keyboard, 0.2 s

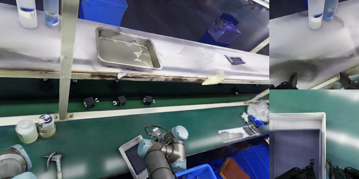R 455 872 264, -3 100 -2, 84 4 55, 28. L -344 386 405, 6 88 46, 100 -3 -9, 88. Camera 949, 30 74 60, 93 -38 0

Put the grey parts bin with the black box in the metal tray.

R> a1 z12
